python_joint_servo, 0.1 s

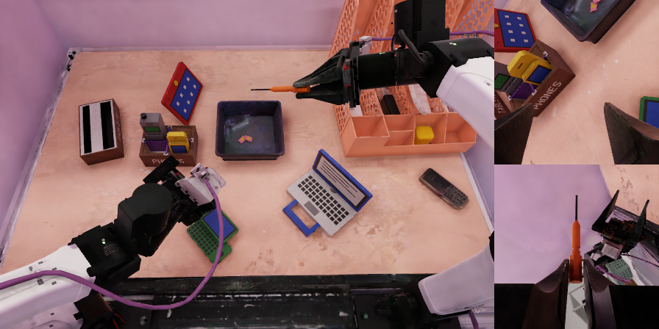R joints 9 95 85 -38 -60 68, 348 -87 297, 20 90 -38, -46 -25 -85, 13. L joints -47 59 18 16 -22 26, 261 143 110, 85 -34 -40, -52 -67 -53, 77. Camera -24 18 701, 48 -1 -88, -1 -100 0
right.servo_j([0.154, 1.663, 1.489, -0.661, -1.047, 1.193])
right.gripper.move(0.013)
left.servo_j([-0.816, 1.032, 0.313, 0.276, -0.386, 0.454])
left.gripper.move(0.077)

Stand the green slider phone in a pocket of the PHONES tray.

right.gripper.move(0.000)
left.servo_j([-0.934, 1.040, 0.513, -0.310, -0.306, 0.675])
left.gripper.move(0.078)
